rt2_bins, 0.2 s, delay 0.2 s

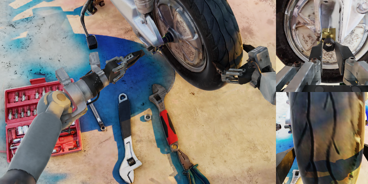R 532 -324 321, 84 34 -42, 37 -93 0, 95. L 618 -96 243, 44 -89 -7, 1 -7 100, 19. Camera 103 12 1191, 38 -8 -92, -20 -98 0

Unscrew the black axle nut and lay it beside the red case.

0 128 128 128 128 128 129 0 116 151 125 157 136 126 255
